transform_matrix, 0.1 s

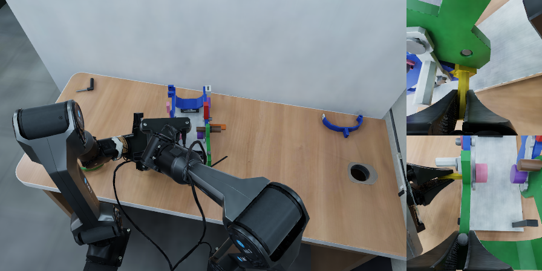R 212 41 117, 48 10 -87, 22 -98 1, 10. L 307 106 45, 67 -56 -50, -68 -17 -72, 10. Camera -178 -117 807, 56 11 -82, 20 -98 1
right matrix: 0.847 0.222 0.482 0.212 0.197 -0.975 0.102 0.041 0.493 0.009 -0.870 0.117; gripper: 0.010
left matrix: -0.314 -0.676 0.666 0.307 -0.814 -0.170 -0.556 0.106 0.489 -0.717 -0.497 0.045; gripper: 0.010

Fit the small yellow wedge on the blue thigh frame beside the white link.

right matrix: 0.843 0.223 0.490 0.211 0.197 -0.975 0.105 0.041 0.501 0.008 -0.865 0.116; gripper: 0.000
left matrix: -0.313 -0.676 0.667 0.307 -0.813 -0.172 -0.557 0.106 0.491 -0.716 -0.496 0.045; gripper: 0.000
